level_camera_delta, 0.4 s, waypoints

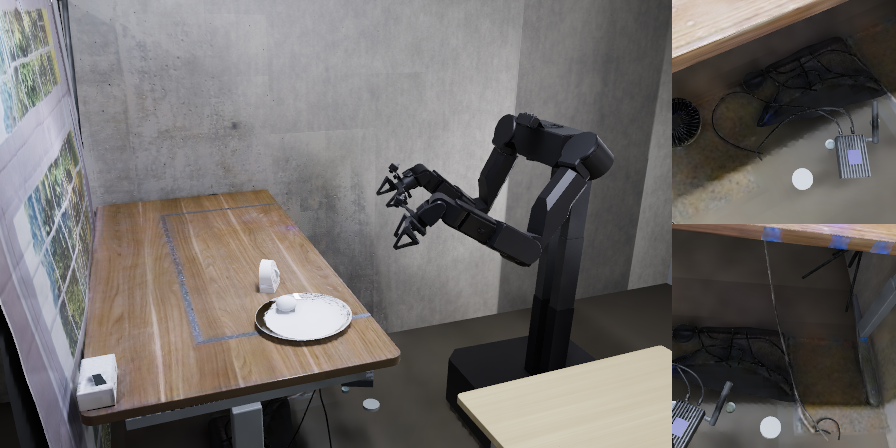R 182 678 2141, -83 53 -16, -29 -17 94, 99. L 191 676 1711, -70 71 7, 11 1 99, 99. Base. Camera 792, 0 34 94, 100 0 0

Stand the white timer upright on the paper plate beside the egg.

R500500500 L500500500500500500499 B520500500
